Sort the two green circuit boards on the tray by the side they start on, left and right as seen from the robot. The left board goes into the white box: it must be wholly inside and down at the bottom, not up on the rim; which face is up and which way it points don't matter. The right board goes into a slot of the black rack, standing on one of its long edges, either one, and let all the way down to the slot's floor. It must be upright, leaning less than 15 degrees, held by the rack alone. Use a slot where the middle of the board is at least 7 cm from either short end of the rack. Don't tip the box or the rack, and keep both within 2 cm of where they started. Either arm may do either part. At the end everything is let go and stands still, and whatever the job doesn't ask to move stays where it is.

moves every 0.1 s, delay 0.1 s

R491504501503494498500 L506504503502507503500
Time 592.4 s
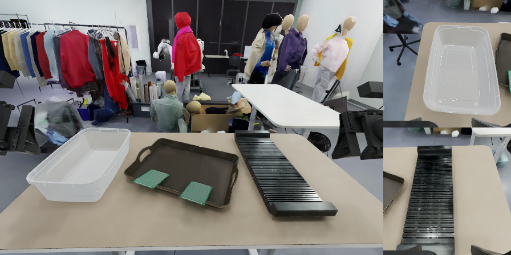C528 R600564343494569573600502506074 L398563339494567574600503505074

R483507502505487495500 L512507506503513507500
R471513503509479492495 L520512509506522512494
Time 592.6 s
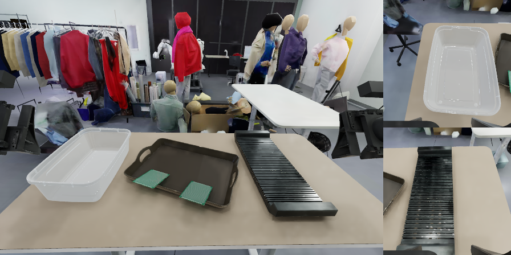C528 R599564344494567574600501507074 L398562340495566575600504504074

R462520502510473489495 L528518510507529515494
R457524503512469487495 L531518511510532518493
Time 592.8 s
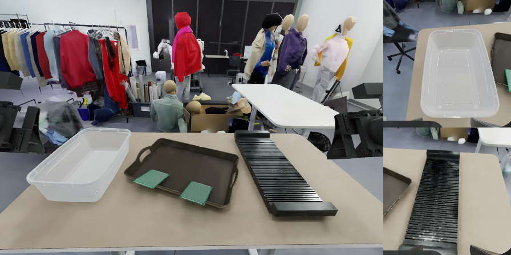C528 R595565344488564576598497517069 L401563341499563578599509494068

R456522505514468487500 L531513513513534520500
R455519507517467486494 L531505515517534521493
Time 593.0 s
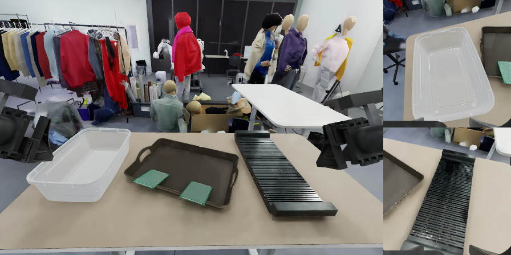C528 R586571343478561576593489536063 L407567342509560580595520475062

R454517507519467486500 L531499516519533521500
R452516506521467486494 L532495516521532521494
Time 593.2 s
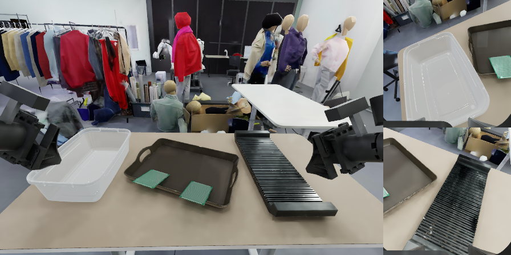C528 R579574344469557576584480550060 L412568344517554582587531462058

R451516504521467486500 L533494516522532521500
R450515504522468486495 L534494515523531522495
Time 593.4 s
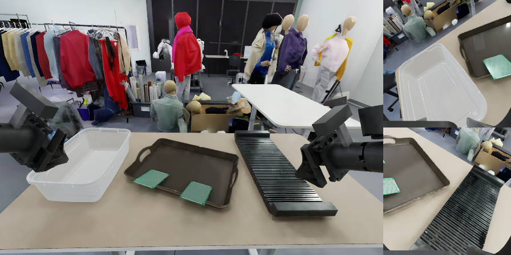C528 R573576344462554575576473558059 L416567346523549584580540455058

R449515504523468487500 L534494514524530522500
R448519504523469486500 L535494514525529523500
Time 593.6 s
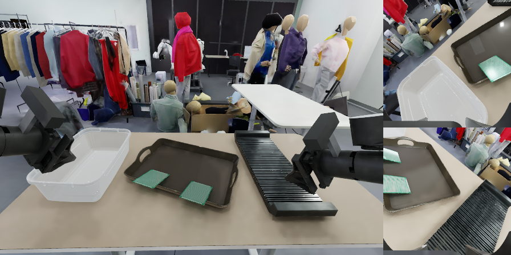C528 R565578343452548574564462566056 L421566348531543585568552448055

R448523502523469486500 L535494514526528523500
R446523501524470486496 L536498514526527524496
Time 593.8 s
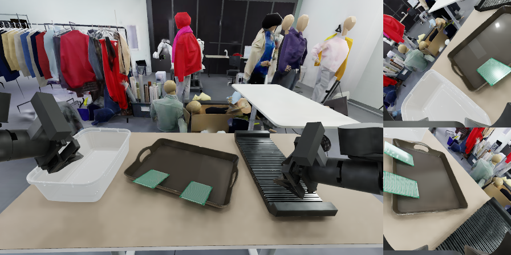C528 R558581344444544570551451571055 L426565349539536584555565447054

R445521501525470486500 L538505515526527524500
R443520500527471487500 L541525516523527526500
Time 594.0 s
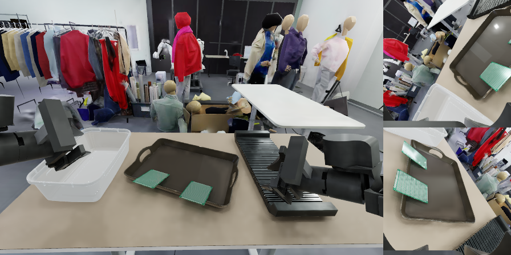C528 R549585343436542565536441572051 L431563352547530583541576450050

R443520498528471488500 L542540516520527528500
R444520495529472489500 L542559513516527528500
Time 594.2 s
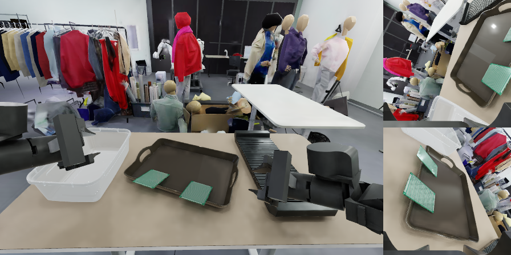C528 R540589344430539560521431569051 L437567354554527580525585454050

R445520493530473490500 L540570509513527528500
R450517492529476492500 L533569502511524524500
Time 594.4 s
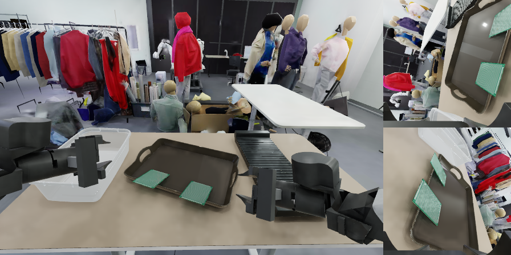C528 R531593343424536554508422563051 L443577357560531574507590457050

R455515492528478494500 L527564498509521520500
R471506494521485497500 L517538496507514513500
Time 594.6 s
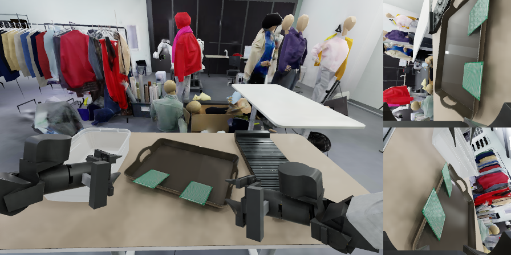C528 R522599342418533547494414551051 L449592357565538566488591459050

R484498497514491499500 L511516497506509507500
R493491499509495501500 L506503497505505503500
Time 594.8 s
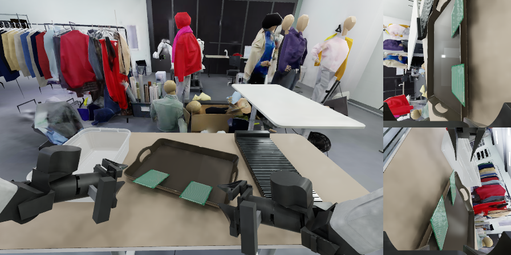C528 R520600341416532545491411545051 L450595357566540564483591461050

R496494499506497501500 L504502496503504502500
R497499498503498499500 L503507495501503502500
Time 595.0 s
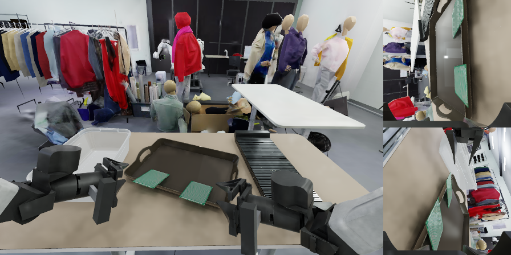C528 R519598342415528545491409541051 L451594358567537564482592465050

R498502497 L503509494499503502500
R499504497 L502510494
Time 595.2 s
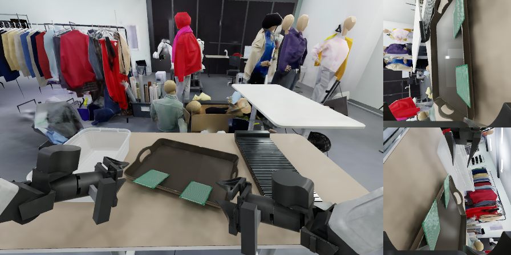C528 R519597342415527545491408539051 L451593358567537564481592467050

R499505497 L501510495
R500505498 L500508496
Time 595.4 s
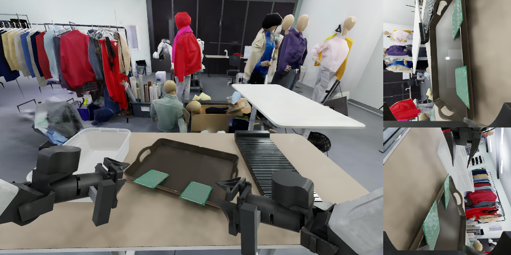C528 R518597342415527544491408538051 L451594357568537563480592467050

R500505498 L500506498
R500505499 L500505499
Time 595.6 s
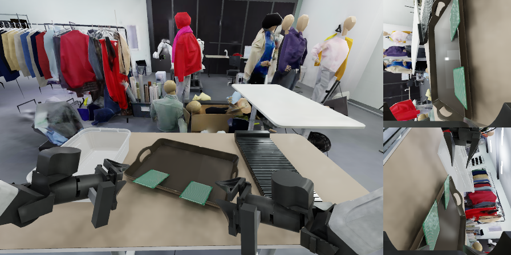C528 R518597341415527544490408538051 L451595356568538562479592466050

R501505499 L500504499
R501505499 L499502500
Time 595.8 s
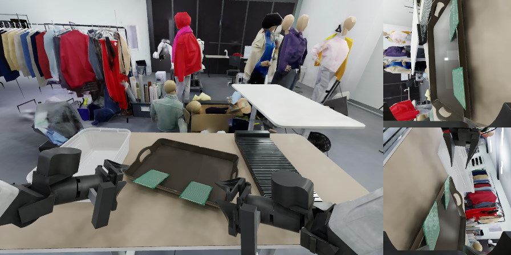C528 R518597341415527544490408538051 L452595356568539562479592466050

R501504499
R501504499
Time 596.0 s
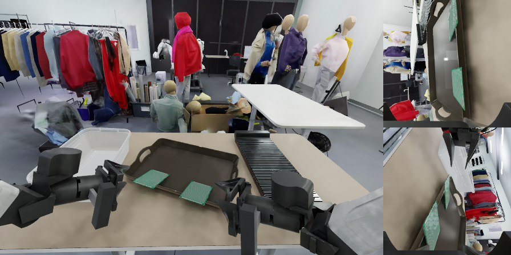C528 R518597341415527544490408538051 L452596356568539562479592466050

R501504500
R501504499
R501503499
R501502499
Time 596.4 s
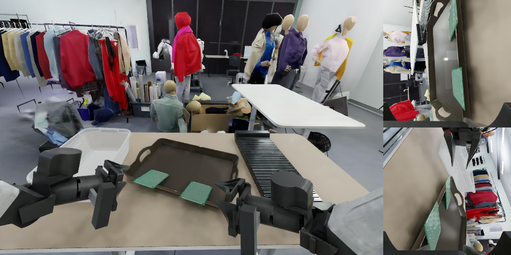C528 R518598341415528544490408538051 L452596356568539562479592466050

hold
hold
hold
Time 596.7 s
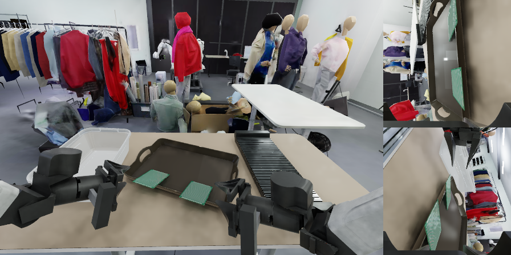C528 R518598341415528544490408539051 L452596356568539562479591465050

hold
hold
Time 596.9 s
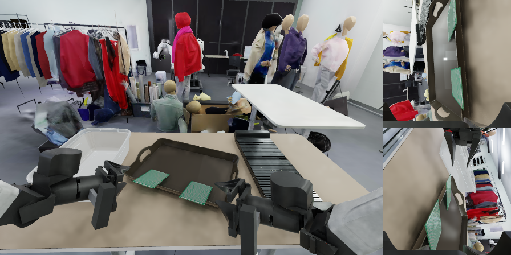C528 R518598341415528544490408539051 L452596356568539562479591465050

hold
R496506496 L504504499501499499500
R492511493500499501500 L507510497
R487518489 L509516495501498498500
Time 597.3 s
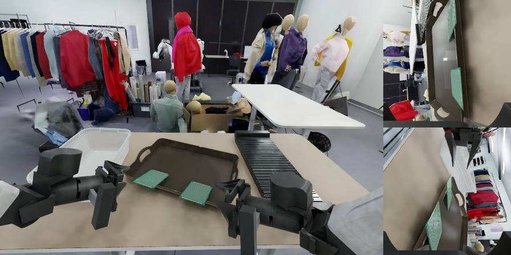C528 R517599340414529543489409539051 L452596356568539562479591465050

R487520489501499502500 L509520494501497498500
R488513492502500503500 L508515496501496497500
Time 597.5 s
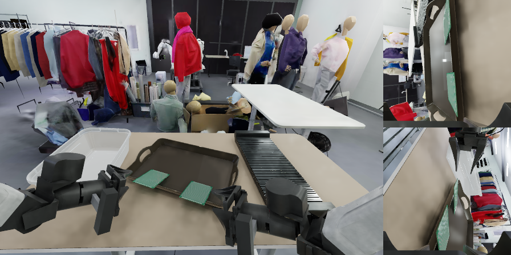C528 R515606336414532540485410541051 L454602353569541560478591464050

R488505495503501505500 L507508500503496496500
R489494500504502506500 L507498504504496496500
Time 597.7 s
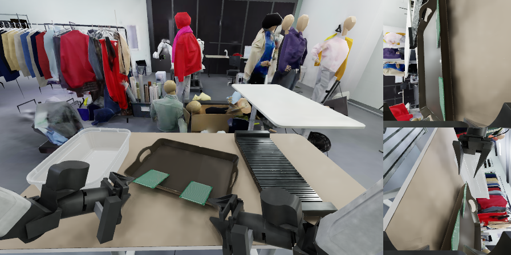C528 R513609335414533539484410542051 L455605352569542560478590462050

R490489503504502506500 L506495505505496496500
R491487509504502505500 L506494507504496497500
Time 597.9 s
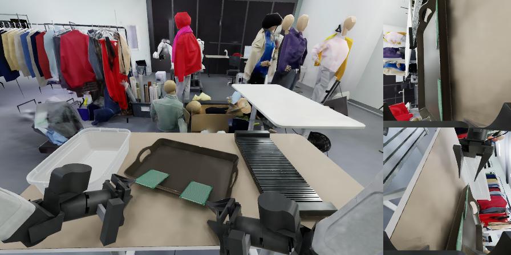C528 R512610333414532538485410541051 L456606352569540560480591463050

R491486513504502505500 L506494510504496498500
R487487518504502505500 L508496513503497498500
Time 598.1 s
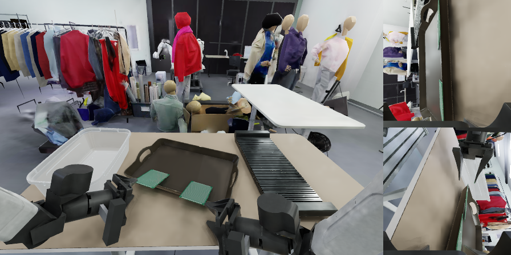C528 R511610334413532539485410541051 L458606352569540561480591463050

R485487521503502504500 L510494518503497498500
R484489522503502504500 L513492521504497498500
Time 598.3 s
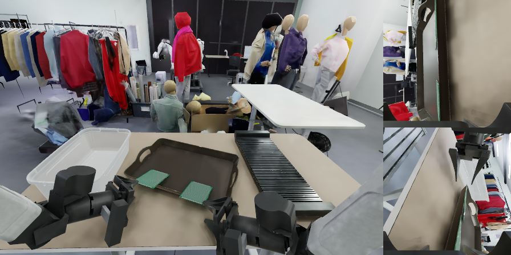C528 R509609335413531539486409540051 L458607353568540561480590462050

R485492522502502503500 L514492521504498498500
R488497519 L513494519504498498500
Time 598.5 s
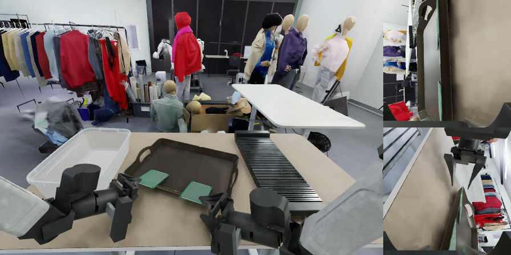C528 R507608337413528540488409539051 L460607356568540561481591463050

R490501517 L511496517503498498500
R493500514 L508495513503497498500
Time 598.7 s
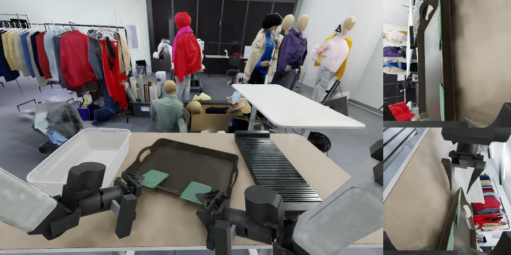C528 R504608339412528540488408538051 L462608358568540561480591463050

R495499513 L506493511503498498500
R498498511 L505491509503498498500
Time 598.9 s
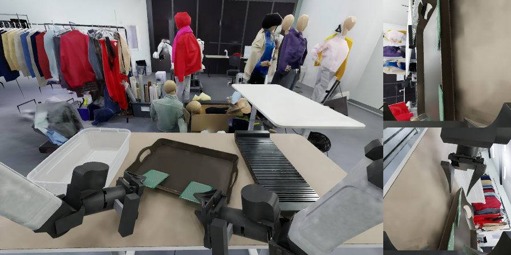C528 R503608340413528540488408539051 L463609359568540561480591463050

R499497510 L503491508503498498500
R500497509501501501489 L503492507503498498490
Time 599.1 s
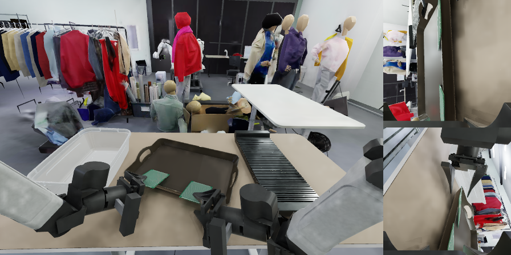C528 R503608340413528540488409539051 L463608359568539562481591463050

R500497509501501501489 L502493506503498498490
R500496510501502501460 L502493506503498498460
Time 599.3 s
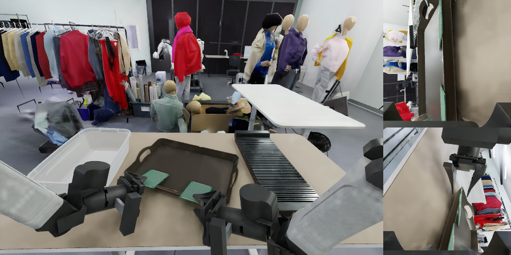C528 R503608340413528540488409539039 L463608360568539562481591463039

R500496509501501501464 L503492506502498498463
R500495508501501501472 L503491505502499499471
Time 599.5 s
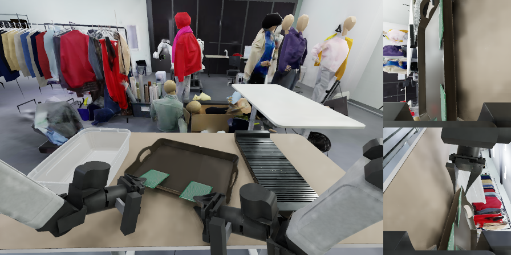C528 R503608342413528540488408539007 L463608360568538563482591464007

R500494506501501501493 L502491504502499499492
R502502499 L500496501
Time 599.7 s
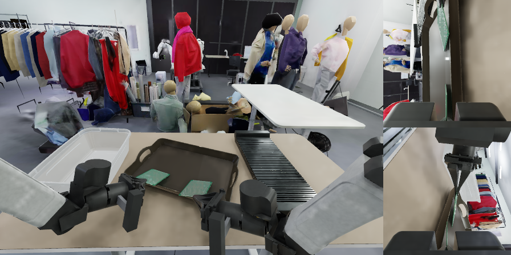C528 R503606344413525542491407537001 L464606362568536564483592466001

R501500499 L499498499
R502498499 L499496499
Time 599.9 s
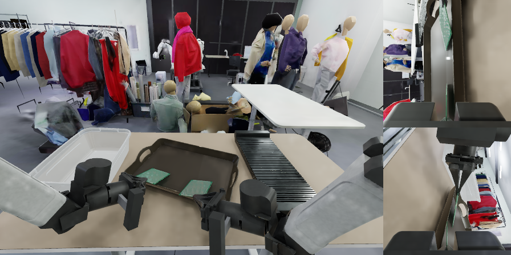C528 R503606344413525542491407537001 L464605362568536564483593466001

R502496499 L499494499
R502487499 L500486499
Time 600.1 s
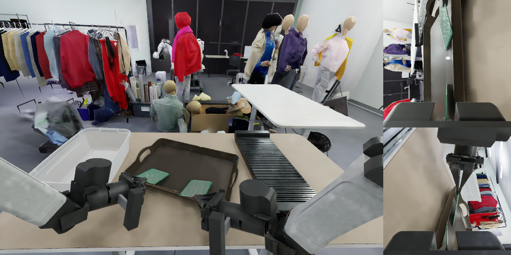C528 R503606344413526541490408537001 L464605362568536564483592466001

R501479499 L499478499
R501469500 L499469499
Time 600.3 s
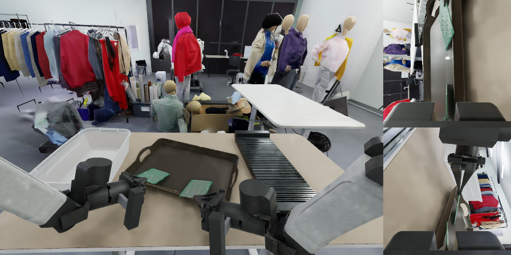C528 R503606343413528541489408538001 L464605362567537564483592465001

R500460500 L499461499
R499460501 L499464499
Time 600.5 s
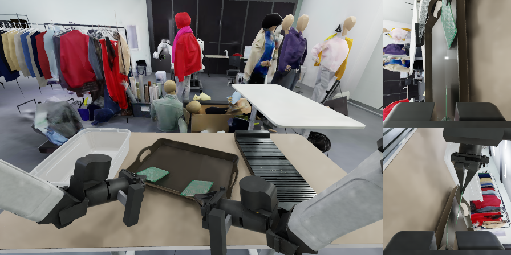C528 R503603343414530541487409539001 L464600362568536564483592465001

R499462501 L499471498
R499473500 L498485496
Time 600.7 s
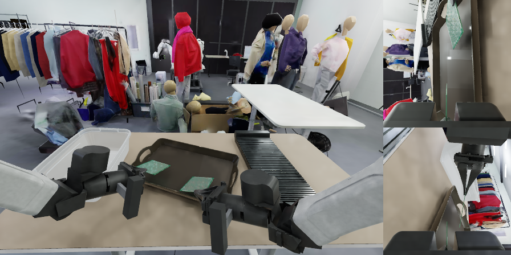C528 R503599344413529541488409539001 L465595363568535565484593467001

R500482500 L497495495497500502499
R500486500 L497498495
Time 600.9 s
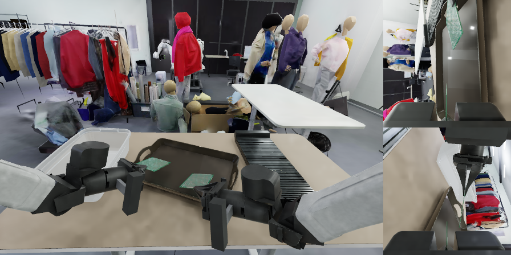C528 R503597344413529541488409539001 L465593363568535565484593466001

R500484500 L498495496
R499482501502500503499 L499492497
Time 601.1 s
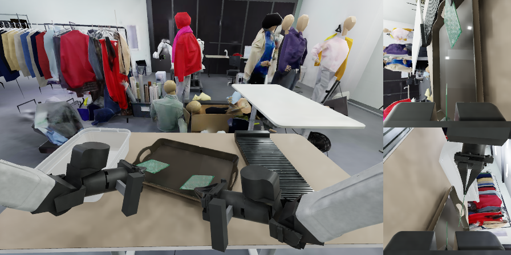C528 R503598343414531541487409540001 L464595363567538564483592464001

R499481501502500503499 L499490498
R499481501502500504499 L500490499
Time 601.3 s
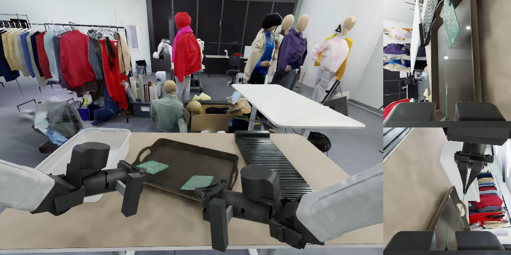C528 R503598343414531541487409540001 L464595362567538564482592464001

R498484501502500503499 L500492499
R498491500 L500497500
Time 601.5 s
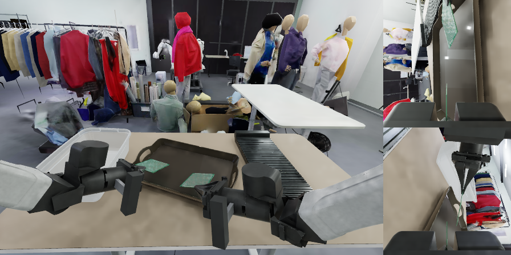C528 R503595344413529541488409539001 L464593362567537564483592465001

R499498500
R500502499
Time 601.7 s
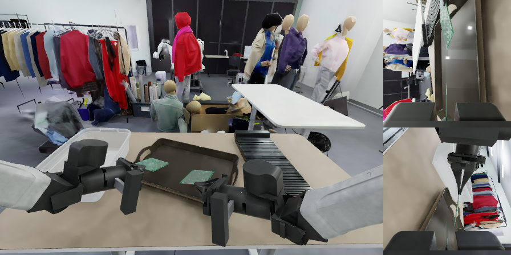C528 R503593344413527541489408538001 L464592362567537564483592465001

R500502499
R500502499
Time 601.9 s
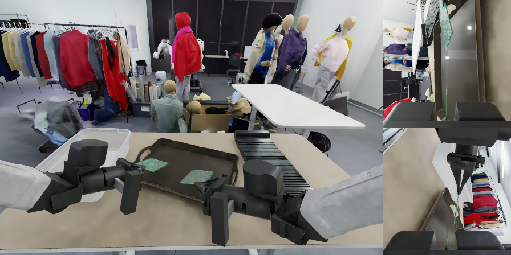C528 R503593344413527541489408538001 L464592362567537564483592465001

R500502499
R500502499
R500502499
R500502499
R500502499
R500502499
R500502499
R500502499
hold
R501502500
R501502500
hold
R507488503499503499499 L490488506502499500499
R515474508498506499499 L480477513503498499499
R529458512494512496499 L465462521505497500499
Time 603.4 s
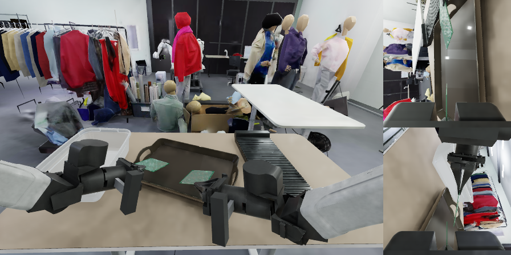C528 R504592343414529541489409540001 L463592363567537564483592464001

R541444518492518495499 L451448527507495500499
R553451521488523490499 L443445529507495501499
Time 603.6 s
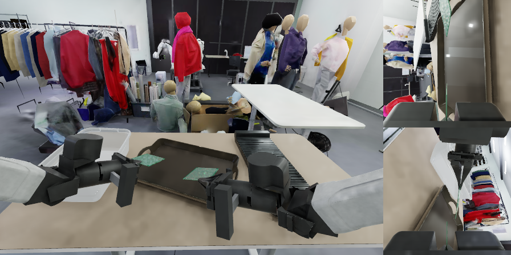C528 R507586345415530544490410542001 L458587366565536567485593466001

R561467519483526485499 L442450527504497502499
R566499514477527478499 L441463526500498504499
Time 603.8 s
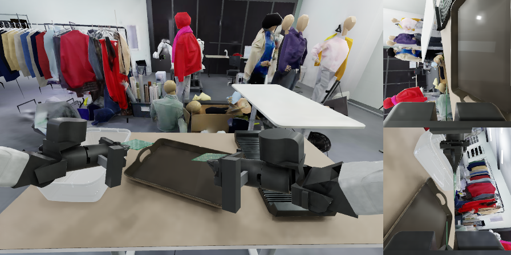C528 R513573349420530552495410544001 L448576373561531573487595471001

R568523509472527473499 L439474525497498505499
R568535505470526470499 L437489523491499505499
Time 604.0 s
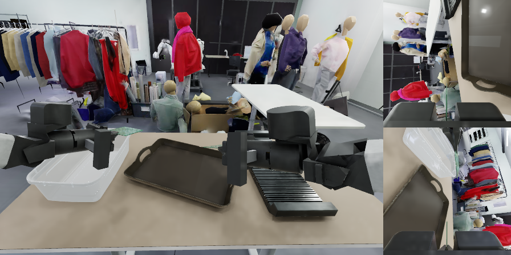C528 R521567352429539559495414551001 L437568379558529576488595473001

R568535502470525470499 L436502523486500504499
R566532501471524470499 L444534518475501502499
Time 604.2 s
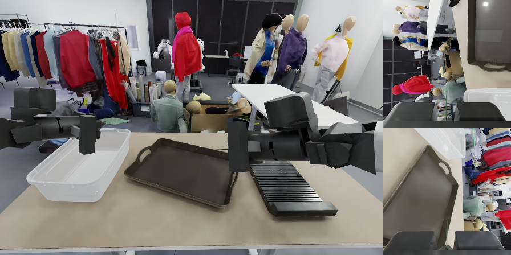C528 R531569355445557561493423564001 L423560386554530579487595472001

R565534500471523469499 L453565511466502500499
R563538497470522468499 L475589501466504499499
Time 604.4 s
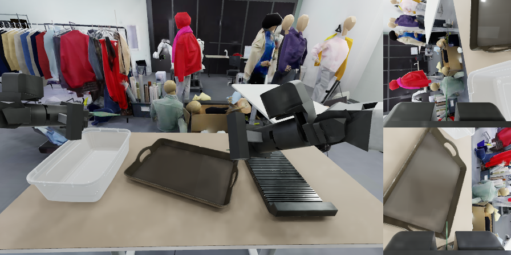C528 R537570356455566560492430571001 L414560390552535578487593467001

R562540494470520468499 L490597494471505498499
R560542491471519468499 L501585490480505498499
